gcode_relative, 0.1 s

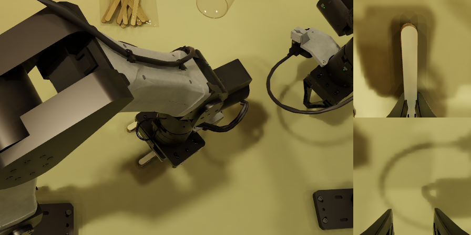R 195 -221 73, -1 -1 -100, 58 -82 0, 39. L 123 62 13, 0 0 -100, -83 -56 0, 9. Camera -112 201 711, 38 -22 -90, -9 -98 20

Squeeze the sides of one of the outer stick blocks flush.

T1 G91 G1 X0.0 Y0.0 Z0.0 A0.0 B0.0 C0.0 S40.0
T2 G91 G1 X0.3 Y1.0 Z7.2 A0.3 B0.1 C0.0 S7.4
